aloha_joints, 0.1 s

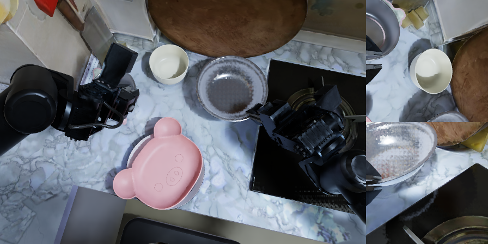R joints -25 -43 45 -108 -136 5 -55, 460 -89 68, 40 47 -79, -51 -60 -62, 8. L joints -18 53 -22 -123 99 65 56, 429 222 115, 58 -11 -81, -30 -95 -9, 12. Camera 167 33 782, 31 7 -95, 21 -98 0
[-0.309, 0.919, -0.388, -2.149, 1.730, 1.129, 0.974, 0.11, -0.428, -0.758, 0.791, -1.892, -2.380, 0.086, -0.955, 0.08]

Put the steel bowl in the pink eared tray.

[-0.309, 0.919, -0.388, -2.149, 1.730, 1.129, 0.974, 0.11, -0.414, -0.807, 0.779, -2.034, -2.421, 0.103, -1.017, 0.00]
